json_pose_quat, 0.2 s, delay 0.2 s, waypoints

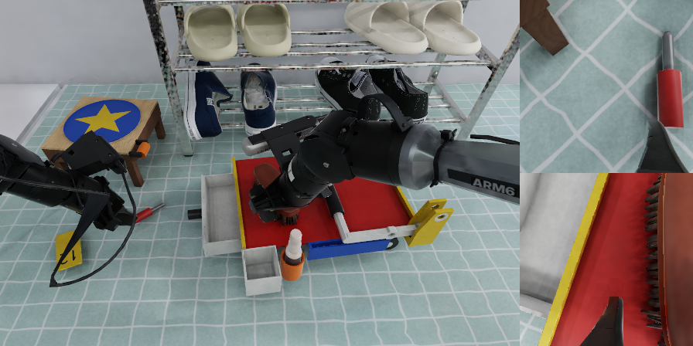R 351 8 107, 37 18 -91, 46 -89 0, 73. L 377 297 57, 32 -34 -88, -74 -67 -1, 40. Camera 6 48 538, 69 0 -72, -1 -100 -1
{"right": {"position": [0.351, 0.008, 0.107], "rotation": [0.047, -0.950, -0.230, -0.204], "gripper": 0.073}, "left": {"position": [0.377, 0.297, 0.057], "rotation": [0.092, 0.886, -0.396, 0.222], "gripper": 0.040}}

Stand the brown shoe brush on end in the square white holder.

{"right": {"position": [0.361, 0.010, 0.100], "rotation": [0.052, -0.949, -0.223, -0.215]}, "left": {"position": [0.377, 0.296, 0.056], "rotation": [0.091, 0.886, -0.396, 0.223]}}
